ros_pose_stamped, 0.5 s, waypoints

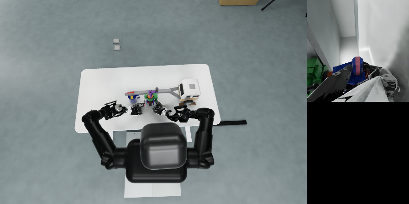R 444 -8 44, 87 48 -9, -12 3 -99, 19, tips -17 122 198, -18 161 214, -29 117 165, -49 121 160, -70 124 156. L 407 85 55, 52 -85 -4, -5 2 -100, 29, tips 19 106 206, 21 165 209, 30 114 158, 51 119 153, 72 125 149. Camera 2 26 1207, 35 -1 -94, 0 -100 1
right_pose: {position: {x: 0.4443, y: -0.0082, z: 0.0444}, orientation: {x: -0.620, y: 0.401, z: -0.318, w: 0.594}}
right_gripper: {position: 0.0195}
right_thumb: {thumb_x: -0.0173, thumb_y: 0.1218, thumb_z: 0.1978}
right_index: {index_x: -0.0178, index_y: 0.1608, index_z: 0.2142}
right_middle: {middle_x: -0.0287, middle_y: 0.1172, middle_z: 0.1648}
right_ring: {ring_x: -0.0494, ring_y: 0.1211, ring_z: 0.1599}
right_little: {little_x: -0.0698, little_y: 0.1241, little_z: 0.1555}
left_pose: {position: {x: 0.4071, y: 0.0854, z: 0.0550}, orientation: {x: -0.209, y: 0.691, z: -0.670, w: 0.174}}
left_gripper: {position: 0.0285}
left_thumb: {thumb_x: 0.0195, thumb_y: 0.1058, thumb_z: 0.2062}
left_index: {index_x: 0.0212, index_y: 0.1649, index_z: 0.2092}
left_middle: {middle_x: 0.0302, middle_y: 0.1143, middle_z: 0.1576}
left_ring: {ring_x: 0.0510, ring_y: 0.1193, ring_z: 0.1530}
left_little: {little_x: 0.0717, little_y: 0.1246, little_z: 0.1488}

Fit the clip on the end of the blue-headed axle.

right_pose: {position: {x: 0.4444, y: -0.0083, z: 0.0444}, orientation: {x: -0.620, y: 0.401, z: -0.318, w: 0.594}}
right_gripper: {position: 0.0000}
right_thumb: {thumb_x: -0.0173, thumb_y: 0.1210, thumb_z: 0.1981}
left_pose: {position: {x: 0.3951, y: 0.1208, z: 0.0618}, orientation: {x: -0.163, y: 0.702, z: -0.665, w: 0.197}}
left_gripper: {position: 0.0422}
left_thumb: {thumb_x: 0.0193, thumb_y: 0.1034, thumb_z: 0.2064}
left_index: {index_x: 0.0210, index_y: 0.1673, index_z: 0.2092}
left_middle: {middle_x: 0.0301, middle_y: 0.1143, middle_z: 0.1574}
